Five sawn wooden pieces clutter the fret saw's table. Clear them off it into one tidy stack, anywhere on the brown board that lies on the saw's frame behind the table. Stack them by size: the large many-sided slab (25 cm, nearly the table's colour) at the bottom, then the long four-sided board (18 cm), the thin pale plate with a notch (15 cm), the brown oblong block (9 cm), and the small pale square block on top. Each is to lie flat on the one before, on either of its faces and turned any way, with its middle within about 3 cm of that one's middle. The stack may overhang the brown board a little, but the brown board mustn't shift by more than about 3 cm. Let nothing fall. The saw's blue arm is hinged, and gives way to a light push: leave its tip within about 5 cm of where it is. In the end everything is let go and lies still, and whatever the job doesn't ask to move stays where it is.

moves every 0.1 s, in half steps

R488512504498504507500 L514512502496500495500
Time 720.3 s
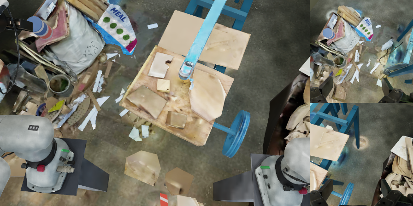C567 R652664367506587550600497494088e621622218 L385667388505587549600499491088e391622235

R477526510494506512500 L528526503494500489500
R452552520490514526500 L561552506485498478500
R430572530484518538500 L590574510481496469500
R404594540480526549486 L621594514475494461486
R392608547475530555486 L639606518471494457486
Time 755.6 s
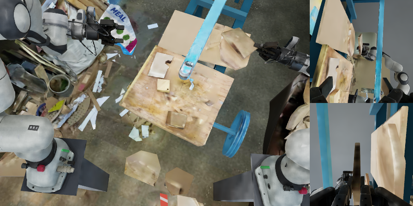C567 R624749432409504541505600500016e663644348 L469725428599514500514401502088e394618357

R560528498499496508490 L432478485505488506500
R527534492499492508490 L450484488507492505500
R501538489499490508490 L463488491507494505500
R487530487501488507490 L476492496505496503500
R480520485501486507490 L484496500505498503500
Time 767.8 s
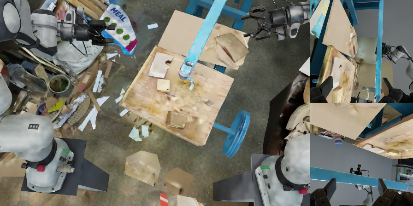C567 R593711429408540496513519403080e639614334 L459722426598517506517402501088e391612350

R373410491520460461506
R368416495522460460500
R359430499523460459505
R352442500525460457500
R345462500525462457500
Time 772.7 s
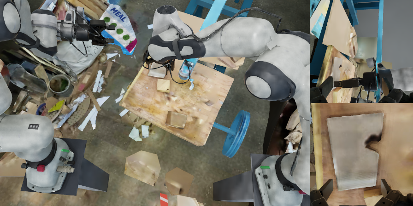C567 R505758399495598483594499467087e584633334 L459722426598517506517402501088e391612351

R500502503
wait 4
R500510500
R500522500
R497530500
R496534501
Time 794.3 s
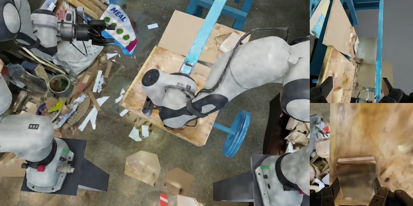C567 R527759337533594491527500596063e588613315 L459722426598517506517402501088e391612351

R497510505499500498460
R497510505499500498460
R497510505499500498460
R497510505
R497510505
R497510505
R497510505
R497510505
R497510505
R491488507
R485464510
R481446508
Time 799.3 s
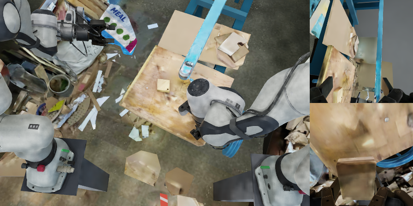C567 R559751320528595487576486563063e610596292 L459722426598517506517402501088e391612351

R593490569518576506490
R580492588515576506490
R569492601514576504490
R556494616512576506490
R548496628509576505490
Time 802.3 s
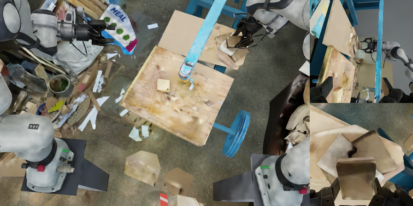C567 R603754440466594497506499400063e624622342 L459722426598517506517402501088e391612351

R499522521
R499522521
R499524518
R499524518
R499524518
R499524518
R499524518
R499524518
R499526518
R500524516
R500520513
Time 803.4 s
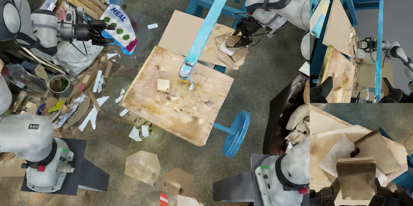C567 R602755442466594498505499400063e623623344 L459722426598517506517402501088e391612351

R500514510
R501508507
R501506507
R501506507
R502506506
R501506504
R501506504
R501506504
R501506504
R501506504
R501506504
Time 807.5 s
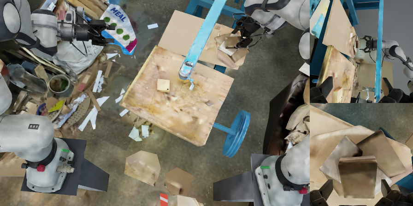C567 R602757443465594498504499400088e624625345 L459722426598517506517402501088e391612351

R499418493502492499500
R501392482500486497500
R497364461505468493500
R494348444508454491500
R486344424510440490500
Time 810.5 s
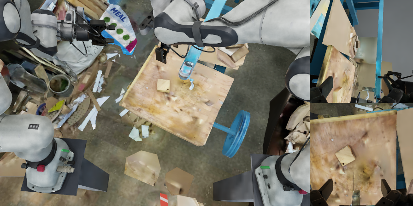C567 R517718392516599493550498587088e596615324 L459722426598517506517402501088e391612351

R458628447491436479500
R467622452491440479500
R476610460492448481500
R481600466494452482500
R487588474493460485500
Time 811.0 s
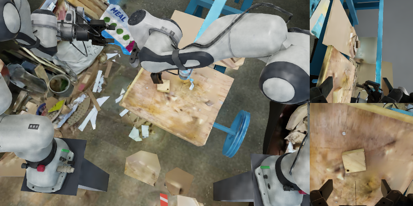C567 R512740383530595496519498598088e586626329 L459722426598517506517402501088e391612351

R494578479494464487500
R504570489498476491500
R512564496498484494500
R514550499500490497500
R516538500500490497500
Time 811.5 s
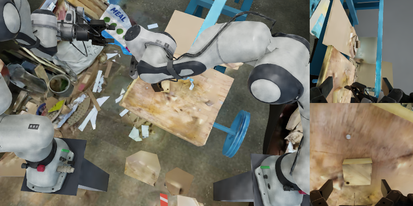C567 R512753381533594497509500600088e582632331 L459722426598517506517402501088e391612351

R514522499500492497500
R512512496500492497500
R510506497500492497500
R509504495500492497500
R509504495500492497500
R509504495500492497500
R509504495500492497500
R509504495500492497500
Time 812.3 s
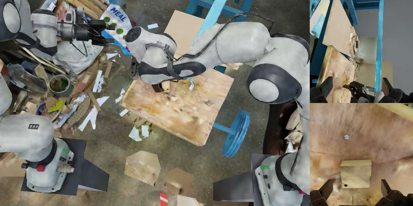C567 R513755382534594497507500600088e582633331 L459722426598517506517402501088e391612351

R509504495500494497500
R508502497
R505500496
R503498498
R503496500
R503496500
R503496500
R503496500
R502496499
R502496499
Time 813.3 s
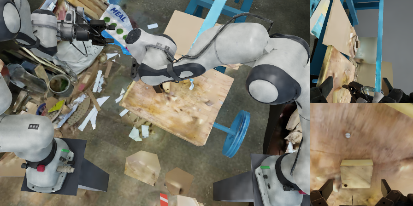C567 R514755381534594498506500600088e581633331 L459722426598517506517402501088e391612351

R502496499
R502496499
R503496500
R503496500
R504496499
R503496498
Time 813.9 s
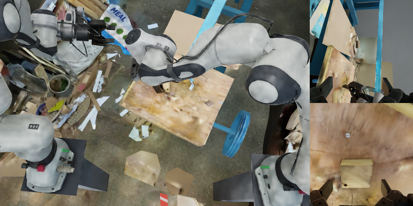C567 R514755381535594498505500600088e581632331 L459722426598517506517402501088e391612351

hold
hold
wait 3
R499514498
R498526497
R499532498
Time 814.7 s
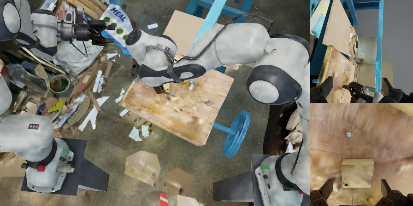C567 R514756381535594498505500600088e581632330 L459722426598517506517402501088e391612351

R497536500
R496532501
R492526503
R492520503500502500460
R491516505500502500460
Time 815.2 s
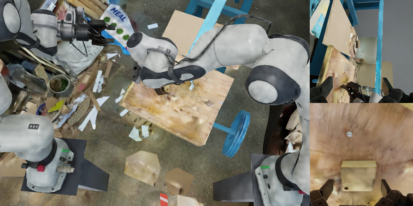C567 R515758380535594498504500600079e581633331 L459722426598517506517402501088e391612351

R491514505501502502460
R491514505500502500460
R492516503500502500460
R492516503500502500460
R492516503500502500460
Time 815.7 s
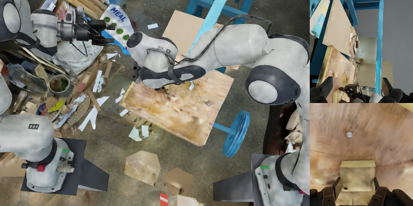C567 R515758380534594499504500600059e581633331 L459722426598517506517402501088e391612351

R492514503
R492516503
R492514503
R492514503
R492514503
R492514503
R485492504
R480470503
R475452504
R474436503
R480436498
R485440494
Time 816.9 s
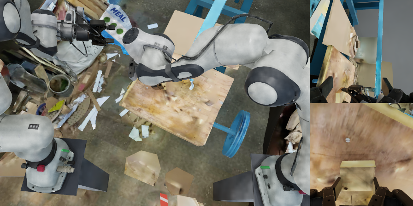C567 R511753382534594500504498600059e580632330 L459722426598517506517402501088e391612351

R493456491
R498468488
R503476488496502498490
R504478486496502498490
R504480486496502498490
R504480486496502498490
R504480486496502498490
R504480486496502498490
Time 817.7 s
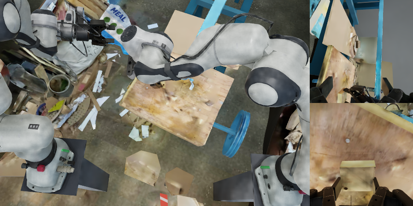C567 R510750383534594501504497600059e580632329 L459722426598517506517402501088e391612351

R504480486496502498490
R503480488
R501484489
R499490493
R499496493
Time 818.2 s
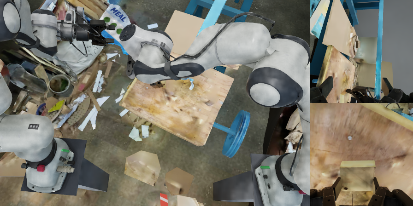C567 R510748382535594501504498600059e580631329 L459722426598517506517402501088e391612351

R499500493
R499500493
R499500493
R499500493
R501500494
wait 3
R502484506498508501490
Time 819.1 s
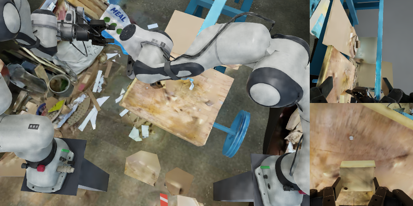C567 R510748381535594499505499600059e581631329 L459722426598517506517402501088e391612351

R505466516501514504490
R509432537503526508490
R511406553506538511490
R517374570508550514490
R522358579511556517490
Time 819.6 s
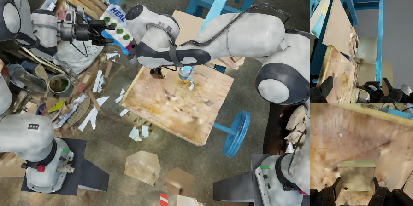C567 R512733388528596495525498597059e586626328 L459722426598517506517402501088e391612351

R530350583511562517490
R537348583511564517490
R548356580510568515490
R556364578510570515490
R574382574506572513490
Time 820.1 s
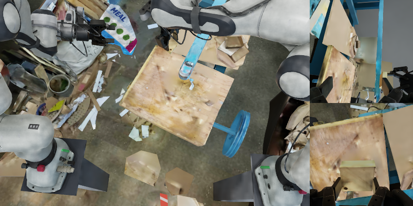C567 R519707402516598492559497581059e595617327 L459722426598517506517402501088e391612351

R587396569504574512490
R607420561499574508490
R619440554497576505490
R630464545492576503490
R638484539491574502490
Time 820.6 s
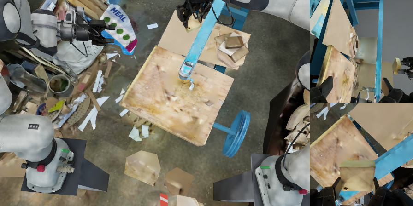C567 R542689414503599485592503540059e606610325 L459722426598517506517402501088e391612351

R643502532491574502490
R648512529490574500490
R645522525490576500490
R644530527490576500490
R635542529490576500490
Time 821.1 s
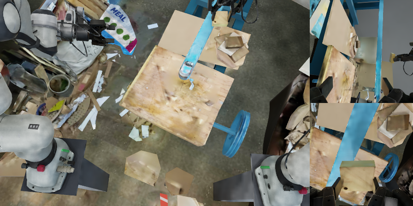C567 R570691420494597477600505494059e616607324 L459722426598517506517402501088e391612351

R629552533493576501490
R615568539493576501490
R605580542494576499490
R590594549494576499490
R576608557494576499490
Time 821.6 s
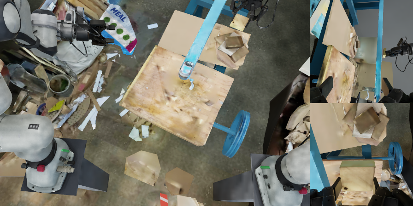C567 R591703425481595476586504448059e622607326 L459722426598517506517402501088e391612351

R561622564494574499490
R550632570494574499490
R539634569494568499490
R532632566494564499490
R523620561496556498490
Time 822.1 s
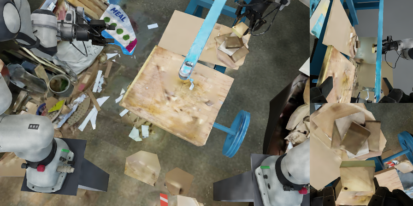C567 R599725434470594481556501417059e624614335 L459722426598517506517402501088e391612351

R518612558496552495490
R515598552498544497490
R512588547499540496490
R511578540500528497490
R512574534502518496490
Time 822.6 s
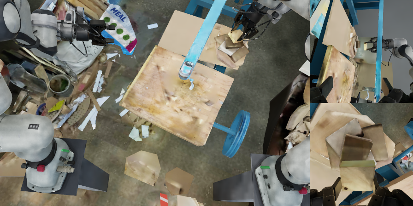C567 R600740439467593485535498406059e624620341 L459722426598517506517402501088e391612351

R512560528502510496490
R511550527502506496490
R508534527505504496490
R510522528505504496490
R508516527505504496490
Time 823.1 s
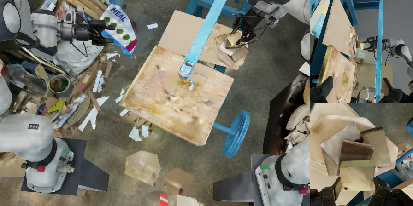C567 R600747439467593485533497406059e623623344 L459722426598517506517402501088e391612351

R507514525505504496490
R507514525503504498490
R507514525503504498490
R507514525503504498490
R507516522
R507516522
R508516519
R508514519
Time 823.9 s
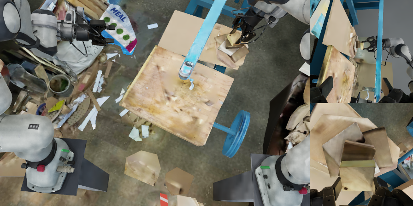C567 R600747440467593486532497405059e623624344 L459722426598517506517402501088e391612351

R508512519
R508510517
R508510517
R508510517
R508510517
R508510517
R508512517
R508512514
R507510512
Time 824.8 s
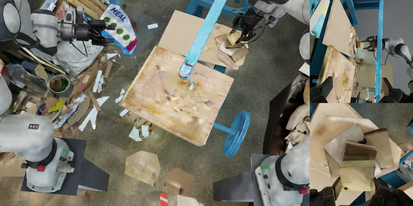C567 R600748441467593486532497405059e623625344 L459722426598517506517402501088e391612351

R506508511
R506506511
R506506511
R506506511
R505506509
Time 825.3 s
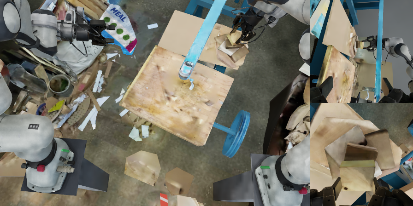C567 R601748442467593487531498405059e623625345 L459722426598517506517402501088e391612351

R502506506
R501504504
R501504504
R501502504
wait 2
R501510502
R501518502
R500522500
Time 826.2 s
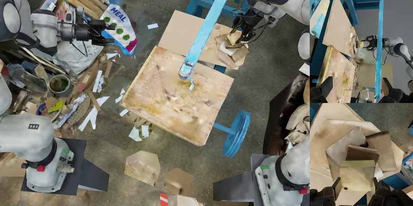C567 R601749442467594487531498405059e623626345 L459722426598517506517402501088e391612351

R500524500
R498516501
R498508501
R498504501502498499529
R498504501502498499529
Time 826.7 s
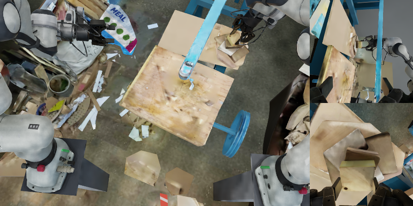C567 R601752442467594487530497405062e623627346 L459722426598517506517402501088e391612351

R498504501502498499529
R497504500502498499522
R497504500500498500510
R497504500
hold
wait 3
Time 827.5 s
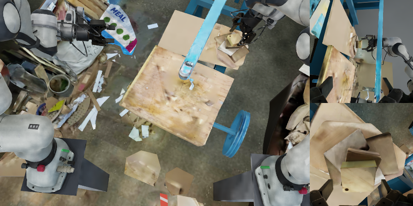C567 R601752443468594487530498405088e623627346 L459722426598517506517402501088e391612351

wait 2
R498476497
R500452497
R507422489501498502500
R515398478501498504500
R548394442499498508500
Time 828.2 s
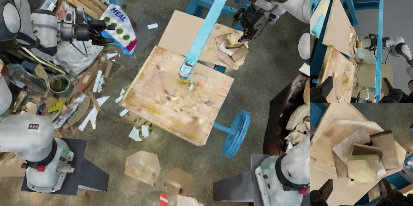C567 R601746444467594489531499405088e623625345 L459722426598517506517402501088e391612351

R578402408497500510500
R595418384496500508500
R597432372497500505500
R581442377
R565448385499498498500
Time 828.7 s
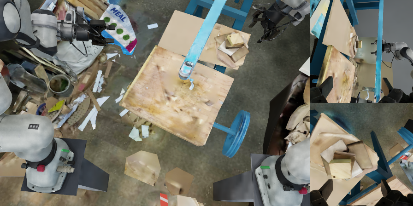C567 R618732431464593488530500405088e629612333 L459722426598517506517402501088e391612351

R549456400
R539462411498496494500
R533472426498496491500
R530478435498496491500
R525486447498496491500
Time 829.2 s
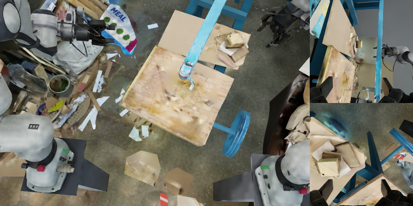C567 R623727422464593489530500404088e631606325 L459722426598517506517402501088e391612351

R521490458499496493500
R517492466499496493500
R516494469499496493500
R515494470499496493500
R515494470499496493500
R516494472499496493500
R516494472499496493500
R516494472499496493500
R516494472499496493500
R516494472499496493500
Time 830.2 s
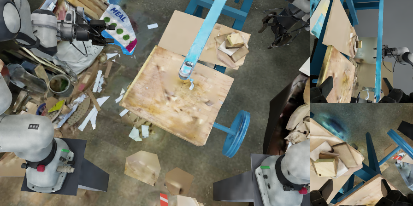C567 R624727421465593488530499405088e631605323 L459722426598517506517402501088e391612351

R511492476
R506492482
R504494489
R502498496
hold
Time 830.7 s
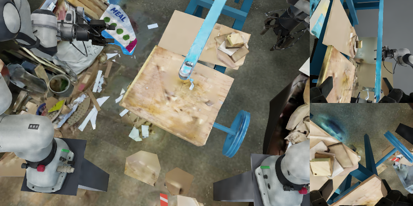C567 R625725417467594487532498405088e631603320 L459722426598517506517402501088e391612351

R501504504
R501504504
R499504506
R499504506
R499504506
R498504504
R498504504
R498504504
R498504504
R498504504
R498504504
R498504504
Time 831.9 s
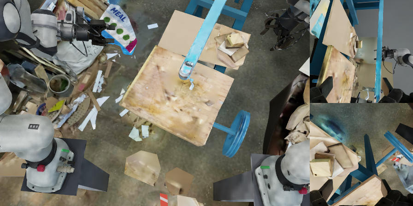C567 R625725417468594488531498405088e631603320 L459722426598517506517402501088e391612351

R498504504
R501504504
R501504504
R502504503
R502504503
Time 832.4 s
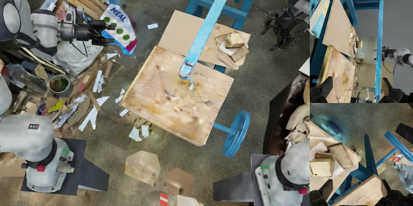C567 R625725417468594488531498405088e631603320 L459722426598517506517402501088e391612351

R501502504
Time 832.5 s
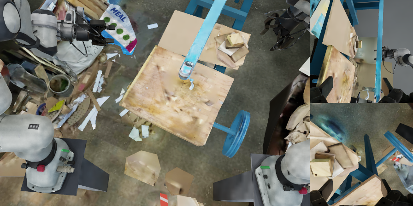C567 R625725417468594488531498405088e631603320 L459722426598517506517402501088e391612351

done
